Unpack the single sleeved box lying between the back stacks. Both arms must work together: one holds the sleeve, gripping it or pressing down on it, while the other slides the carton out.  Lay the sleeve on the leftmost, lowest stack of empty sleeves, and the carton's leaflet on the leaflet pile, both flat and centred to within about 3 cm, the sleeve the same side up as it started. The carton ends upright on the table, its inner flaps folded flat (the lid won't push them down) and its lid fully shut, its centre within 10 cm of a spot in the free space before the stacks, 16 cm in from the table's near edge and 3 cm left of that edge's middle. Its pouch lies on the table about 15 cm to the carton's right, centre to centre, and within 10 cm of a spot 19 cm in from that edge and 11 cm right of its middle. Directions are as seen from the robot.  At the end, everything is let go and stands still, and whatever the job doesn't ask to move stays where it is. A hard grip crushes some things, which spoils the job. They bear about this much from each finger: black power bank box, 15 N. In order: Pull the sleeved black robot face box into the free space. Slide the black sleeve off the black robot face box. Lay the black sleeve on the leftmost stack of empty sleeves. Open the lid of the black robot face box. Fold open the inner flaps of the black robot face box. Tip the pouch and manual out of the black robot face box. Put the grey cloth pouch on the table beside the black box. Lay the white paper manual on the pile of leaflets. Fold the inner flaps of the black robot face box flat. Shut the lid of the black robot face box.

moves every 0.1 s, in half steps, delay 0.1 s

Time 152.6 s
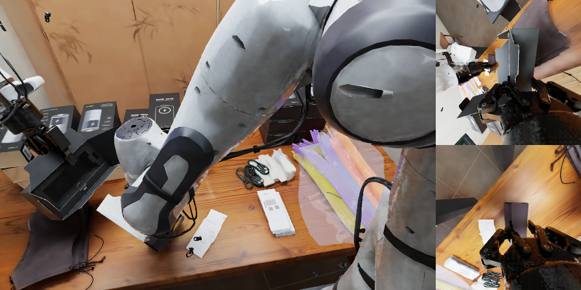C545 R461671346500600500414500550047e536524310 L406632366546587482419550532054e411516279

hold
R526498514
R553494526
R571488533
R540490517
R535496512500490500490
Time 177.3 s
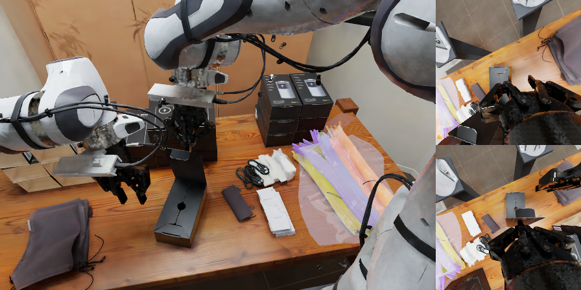C545 R479630373493593464402500519000e553518312 L447646348521595477404525515051e411515267

R495528456506502497500 L455486506500482497500
R487536434510500498500 L434478508501478496500
R493520456508500500500 L456484499501488499500
R500526469506500500500 L470494496500488503500
R497540466504500499500 L469498497497480506500
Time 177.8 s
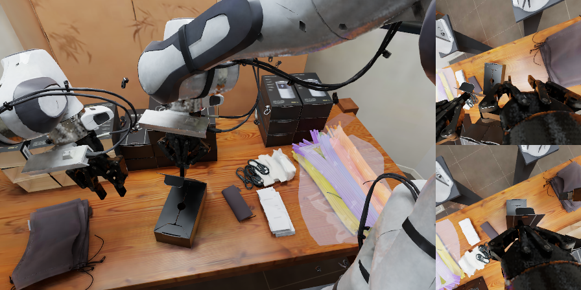C545 R477636361494595469402500520000e557517307 L436642349527594479404528502051e407516261

R490556448507500499500 L450494499500476506500
R490534465507502499500 L467494496500486503500
R496534479506500500500 L476496493500488506500
R497546477506500500500 L473500496499482507500
R494570466508500500500 L462498496500478508500
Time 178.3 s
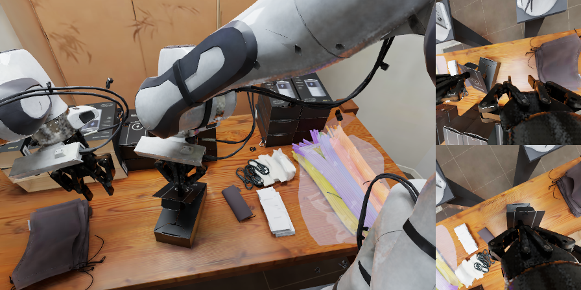C545 R476646353495596473402501520000e555517307 L428641349526595482404524485051e406516258

R494546477507500499500 L474498495501486504500
R496540487506500500500 L469498495500480508500
R497548492506500500500 L456498493497470511500
R498558490507500499500 L441498492499466513500
R497542492507500499500 L445496491497466511500
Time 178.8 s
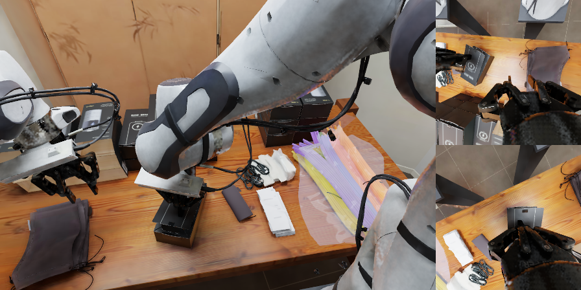C545 R475661347496598478402501520000e549518308 L418641348523596486409516463051e407517253

R497512500 L448498491497466511500
R501508499 L446498492499466513500
R501512499 L445500491499466513500
R499514499 L445504488497464511500
R499512499 L446508489497464509500
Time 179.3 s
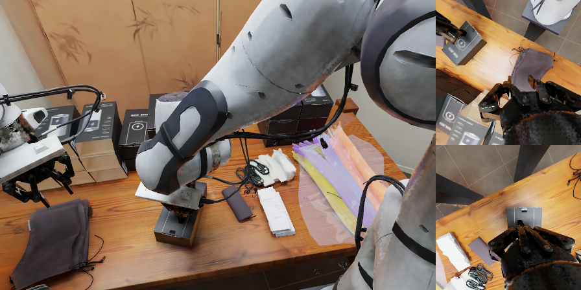C545 R475666347497598480402501520000e545520309 L404641346518598490425507434051e409517249

R499516499 L446510489499466510500
R499516499 L446514486499466507500
R499516499 L446516486499464507500
R503486500 L449518486499466504500
R508456500 L456520488499472504500
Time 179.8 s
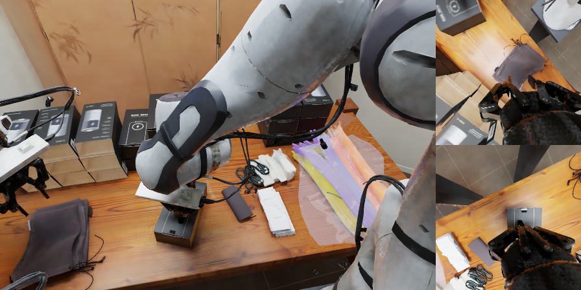C545 R475666347497598480402501520000e546520309 L390644342515599493452501412051e412517249

R511442500 L467516490500478503500
R528438503500500500540 L465518490500478503500
R540450508500500500540 L462522488499474501500
R537458508501500499540 L465522488499478501500
R540454508501500499540 L467522490500478500500
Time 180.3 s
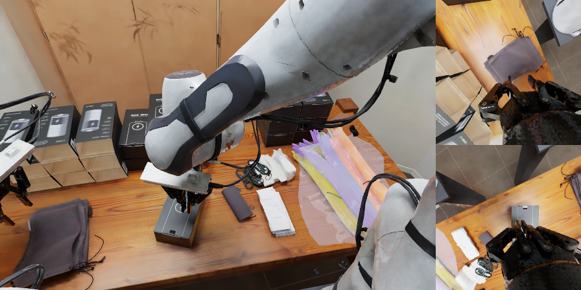C545 R480652348496598480402500520017e557516304 L380649339515599495474499404051e412516252

R548460511501500499540 L466524489501472499500
R550466515500500500540 L466524486501476499500
R547464512500500500540 L469522489501480501500
R540468508501498499531 L474518492501480501500
R538470510501498499522 L472520489500480500500
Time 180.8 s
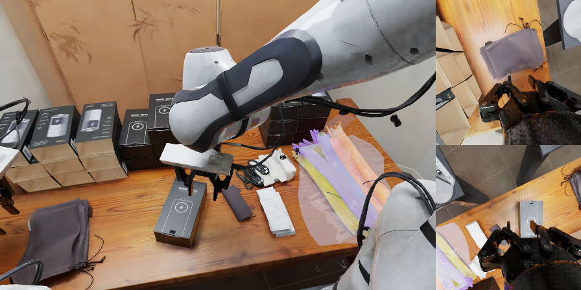C545 R490643351496598479402500520063e570515299 L372654336517599498495499400051e411515257

R533476507503500500513 L479516490500486500500
R518490504e510500482 L480512495500488500500
R507498501e498500487 L482512496500486500500
L480512495501488499500
L486508497501492501500
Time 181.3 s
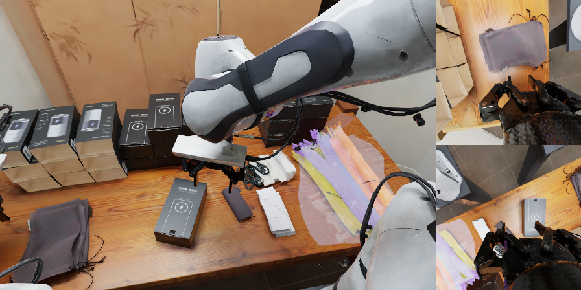C545 R496639352496598480402500520081e575515295 L367658334518598500510499400051e410515262

L487506496501492501500
L489508494500492500500
L487510493500492500500
L489508497
L494502500
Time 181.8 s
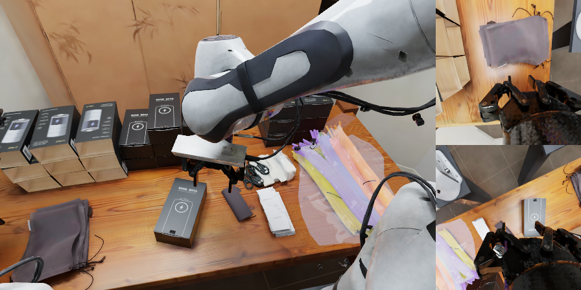C545 R495639352496598480402500520081e575515295 L364660333518598502517499401051e409515265

hold
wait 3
L503526497
L508552494
L510570493
L510560498
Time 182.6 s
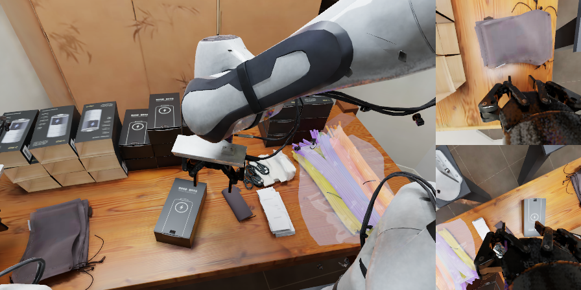C545 R495639352496598481402500520081e575515295 L365667331517598502517499402051e407516271

L506534500
L507526499
L511526500
L513528498
L514514503
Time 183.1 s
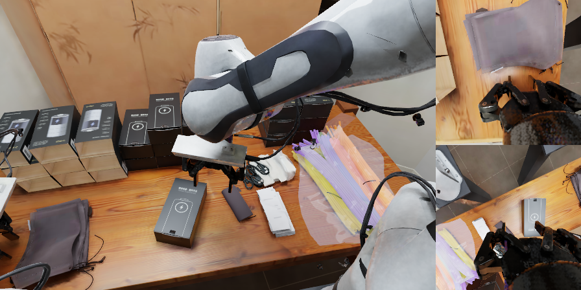C545 R495639352496598481402500520081e575515295 L367676331518598502517499402051e407517283

L517500506
L511496503
L513500501
L510500501
L514500503
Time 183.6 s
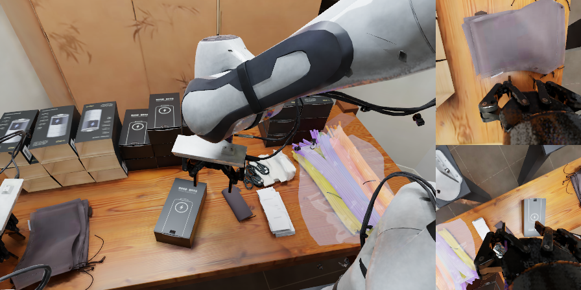C545 R495639352496598481402500520081e575515295 L370677331517598502517499401051e407518285

L516500504
L514500503
L514498503
L510498501
L504498501
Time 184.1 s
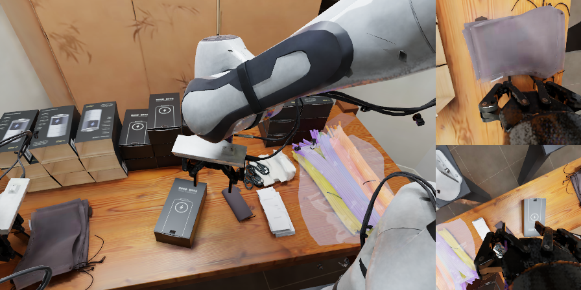C545 R495639352496598481402500520081e575515295 L373677332517598502517499401051e408518285

hold
hold
L507500501
L510500501
L514500503
L511500503
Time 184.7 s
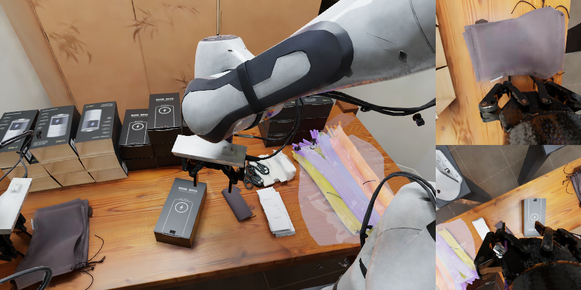C545 R496639352496598481402500520081e575515295 L374677332517598502517499401051e408517284

L511500503
L511500503
L509498503
L504498501
L482494496
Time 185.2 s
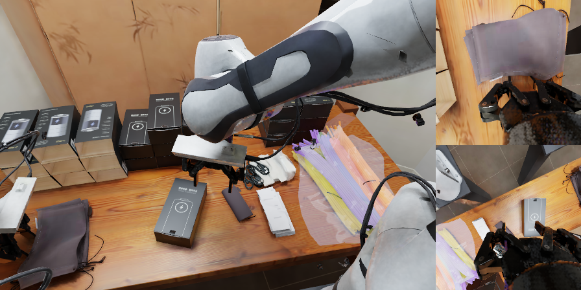C545 R496639352496598481402500520081e575515295 L376677333517598502517499401051e409517283

L462490490
L460462492500502500530
L477438495500506500530
L497414497500510500527
L503410491499512501517
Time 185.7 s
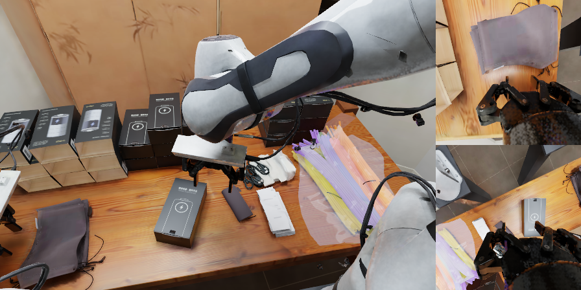C545 R496639352496598481402500520081e575515295 L370668332517599502514500401068e408516271

L506408497497512503508
L507410499499512504500
L506410497499512501500
L504410496499512501500
L503446497499506501500
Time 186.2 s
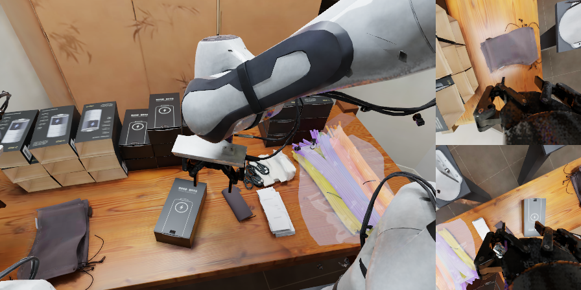C545 R496639352496598481402500520081e575515295 L371644332515599500502500400081e415517245

L500486497
L503510497
L499504501
hold
hold
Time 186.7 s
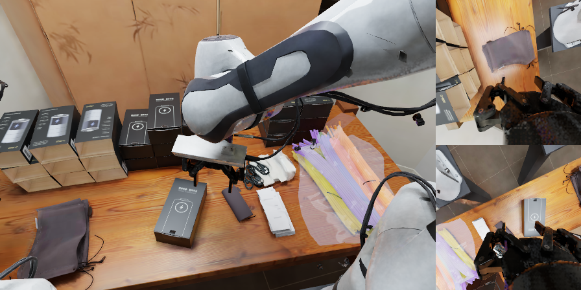C545 R496639352496598481402500520081e575515295 L371640332514599500501500400081e417519241

hold
hold
hold
hold
hold
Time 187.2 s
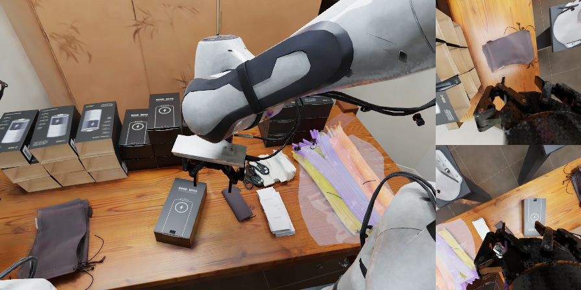C545 R496639352496598481402500520081e575515295 L371640332514599500501500400081e417519241

hold
hold
hold
hold
hold
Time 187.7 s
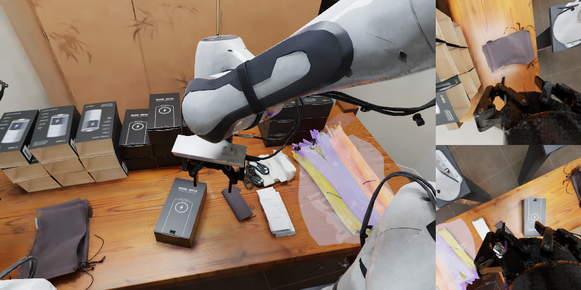C545 R496639352496598481402500520081e575515295 L371640332514599500501500400081e417519241

done
